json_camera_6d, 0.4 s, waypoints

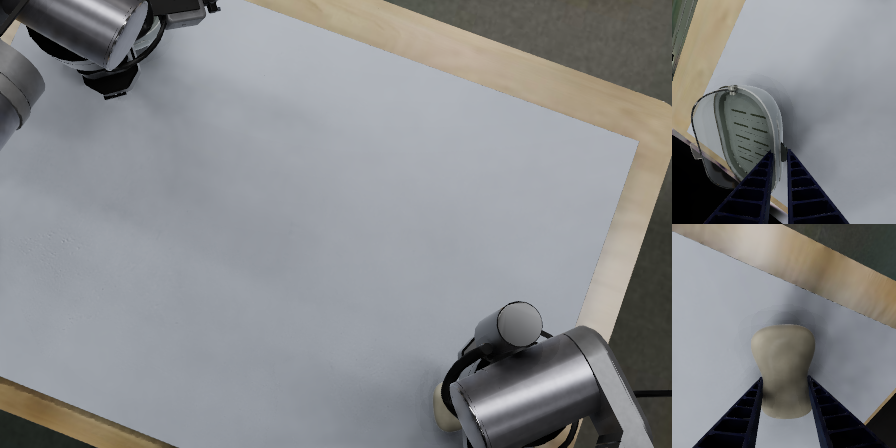R 140 189 1070, 1 20 98, 5 98 -20, 44. L -242 -188 1116, -2 -3 100, 28 96 3, 16. Camera 1125, 0 -19 -98
{"right": {"position": [0.140, 0.189, 1.070], "rotation": [0.999, -0.046, 0.002, 0.046, 0.979, -0.197], "gripper": 0.044}, "left": {"position": [-0.242, -0.188, 1.116], "rotation": [0.960, -0.281, 0.010, 0.280, 0.959, 0.031], "gripper": 0.016}}

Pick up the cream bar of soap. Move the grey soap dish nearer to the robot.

{"right": {"position": [0.138, 0.173, 1.017], "rotation": [0.990, -0.089, 0.113, 0.097, 0.993, -0.072], "gripper": 0.030}, "left": {"position": [-0.227, -0.162, 1.097], "rotation": [0.919, -0.394, 0.024, 0.393, 0.918, 0.047], "gripper": 0.000}}
